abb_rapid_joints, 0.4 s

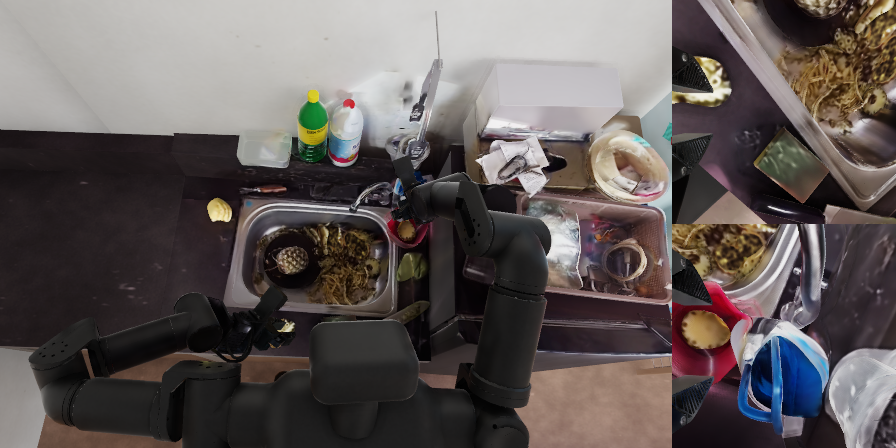R joints 56 -173 -17 -90 -155 17 -14, 544 -179 163, 32 -7 -95, 32 -93 17, 62. L joints -20 82 -60 -141 80 41 22, 198 165 87, 15 -39 -91, -67 -72 20, 36. Camera 34 34 1329, 37 0 -93, 3 -100 1
T_ROB_R: MoveAbsJ [56.2,-173.2,-16.8,-90.3,-154.8,16.7,-14.3], vmax, fine, tool0;
T_ROB_R: g_MoveTo 61.6;
T_ROB_L: MoveAbsJ [-19.9,81.6,-60.3,-141.3,80.2,41.2,21.9], vmax, fine, tool0;
T_ROB_L: g_MoveTo 35.7;

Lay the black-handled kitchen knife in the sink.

T_ROB_R: g_MoveTo 61.7;
T_ROB_L: MoveAbsJ [-32.1,60.6,-70.0,-130.4,91.9,47.1,34.3], vmax, fine, tool0;
T_ROB_L: g_MoveTo 35.4;
